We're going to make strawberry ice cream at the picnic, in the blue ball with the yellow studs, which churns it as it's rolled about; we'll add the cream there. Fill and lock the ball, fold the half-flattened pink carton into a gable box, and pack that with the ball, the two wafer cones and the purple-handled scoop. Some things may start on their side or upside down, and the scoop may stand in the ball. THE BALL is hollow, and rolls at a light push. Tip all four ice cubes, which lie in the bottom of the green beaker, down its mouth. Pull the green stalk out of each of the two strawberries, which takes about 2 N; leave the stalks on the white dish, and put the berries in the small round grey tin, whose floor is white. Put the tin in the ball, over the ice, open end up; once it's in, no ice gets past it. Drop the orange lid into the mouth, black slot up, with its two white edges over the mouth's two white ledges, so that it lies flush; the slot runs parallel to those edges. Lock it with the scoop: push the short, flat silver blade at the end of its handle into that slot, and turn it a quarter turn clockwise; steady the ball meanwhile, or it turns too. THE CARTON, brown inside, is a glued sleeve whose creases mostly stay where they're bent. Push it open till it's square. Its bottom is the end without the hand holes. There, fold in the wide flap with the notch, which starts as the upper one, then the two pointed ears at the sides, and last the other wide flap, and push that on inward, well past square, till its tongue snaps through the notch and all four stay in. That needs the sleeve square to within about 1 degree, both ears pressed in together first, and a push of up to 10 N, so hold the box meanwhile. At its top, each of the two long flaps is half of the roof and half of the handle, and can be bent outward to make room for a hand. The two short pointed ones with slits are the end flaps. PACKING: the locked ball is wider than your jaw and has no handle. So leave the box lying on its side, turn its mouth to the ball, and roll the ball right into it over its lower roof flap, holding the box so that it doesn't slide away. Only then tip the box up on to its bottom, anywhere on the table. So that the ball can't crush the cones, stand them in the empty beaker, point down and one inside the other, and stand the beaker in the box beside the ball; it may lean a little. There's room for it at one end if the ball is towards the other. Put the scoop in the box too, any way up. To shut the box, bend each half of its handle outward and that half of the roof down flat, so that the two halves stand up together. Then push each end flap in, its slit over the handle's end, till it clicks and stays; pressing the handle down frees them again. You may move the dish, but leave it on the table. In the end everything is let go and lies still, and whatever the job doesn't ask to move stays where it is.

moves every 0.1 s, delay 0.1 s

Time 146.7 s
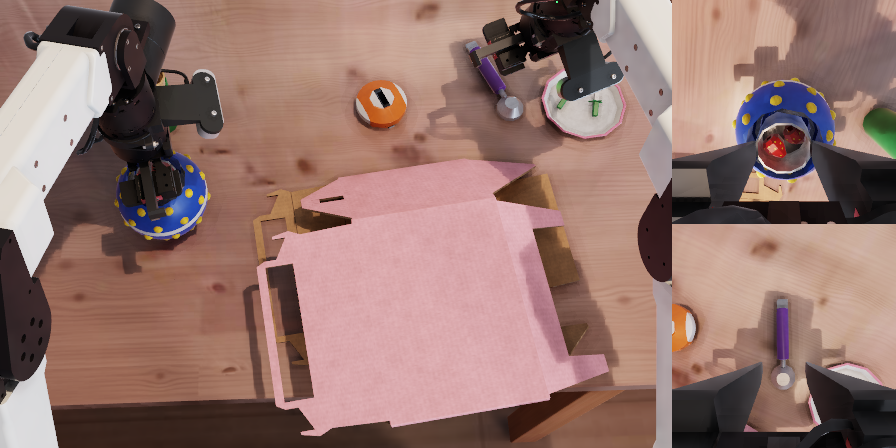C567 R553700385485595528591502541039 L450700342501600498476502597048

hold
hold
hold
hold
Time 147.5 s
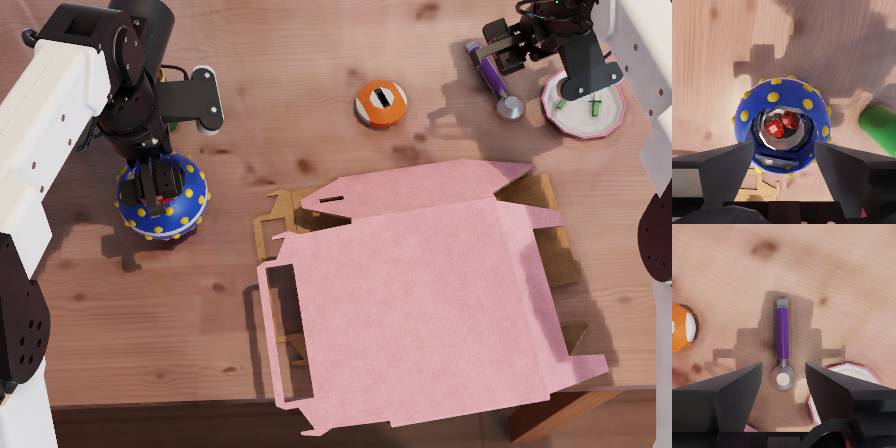C567 R553700385485595528591502541039 L450699342501600500476500597054

L499490498
L499496498
hold
hold
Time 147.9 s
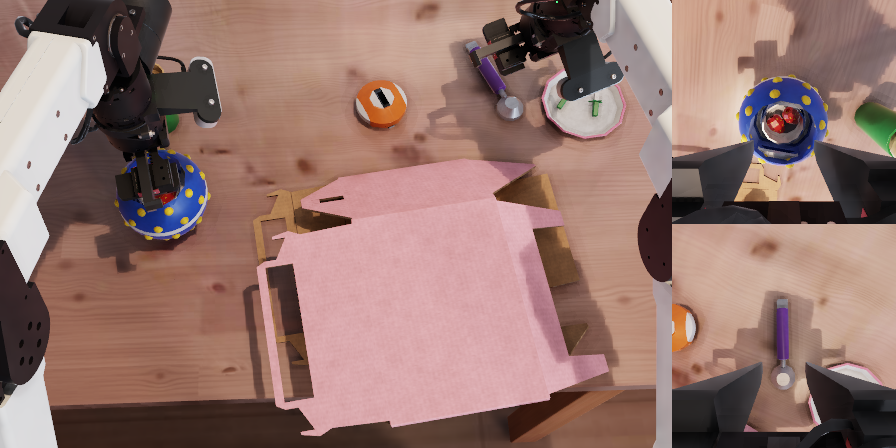C567 R553700385485595528591502541039 L450695342501600500476500597054

hold
hold
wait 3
L514499507501499495506
L527499515503497491506
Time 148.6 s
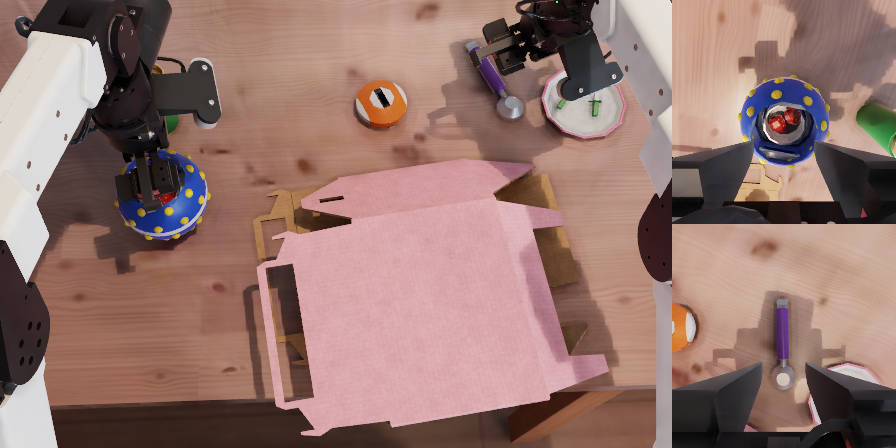C567 R553700385485595528591502541039 L450694342501600500476501597054

L535501517503497489500
L536502517503496489508
L537502519503496488508
L535502518503496489505
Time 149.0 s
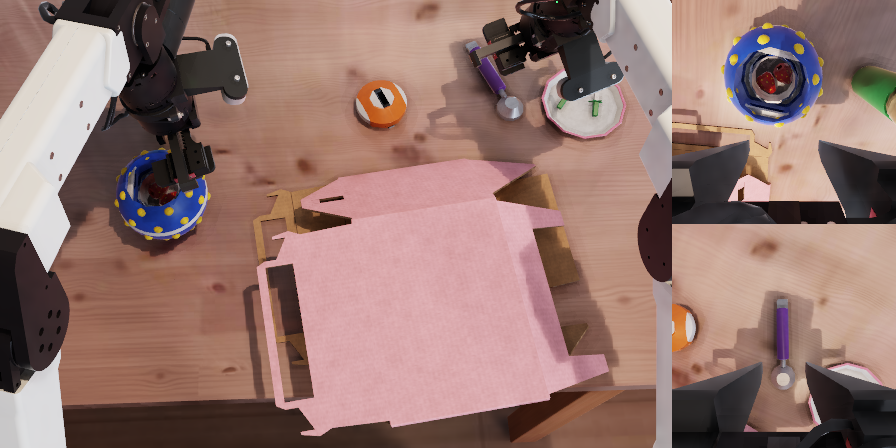C567 R553700385485595528591502541039 L462694348513599504472499596063

L535502518503496489508
L537501519504496488507
L536501519504496488505
L536501519504496488508
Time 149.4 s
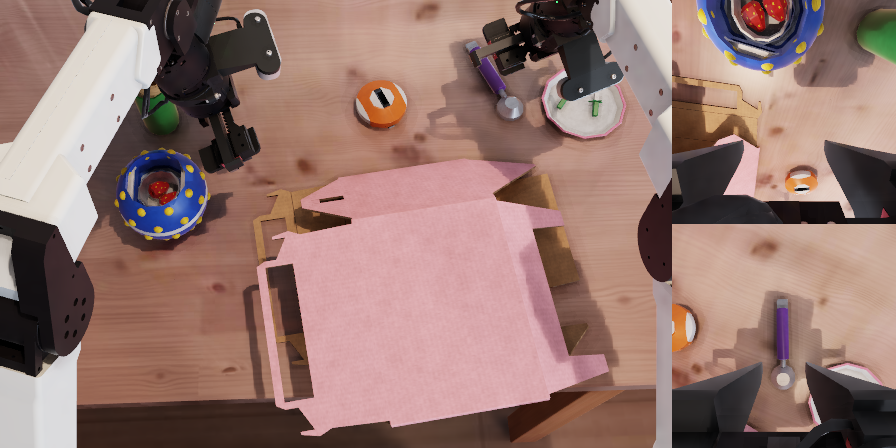C567 R553700385485595528591502541039 L472694354524597509468499595072

L537502520504495488507
L536502519504496489500
L535507519504496489500
L535512519504496489500
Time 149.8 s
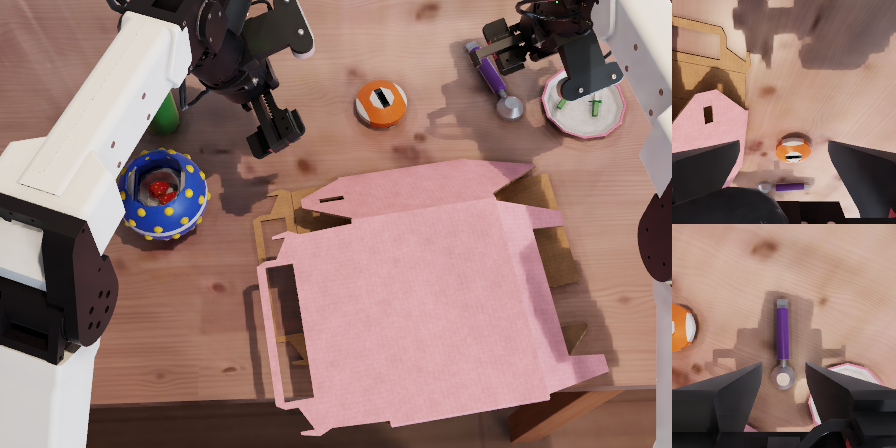C567 R553700385485595528591502541039 L486695362537592516463499593079

L531514518503496490500
L530518517503497490500
L529520517503497490500
L528520517504497491500
